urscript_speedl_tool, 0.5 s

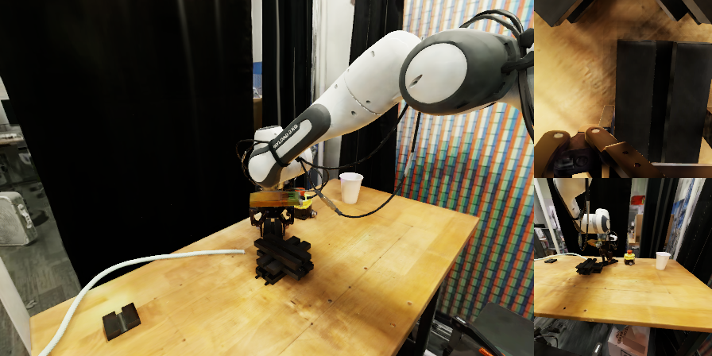R 1 465 732, 1 100 -1, -100 1 2, 63. Camera 477, -1 35 94, 100 4 0

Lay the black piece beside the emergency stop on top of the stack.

speedl(in_tool([0.000, 0.001, -0.006, 0.00, 0.00, 0.00]), a=5)
rq_move(184)
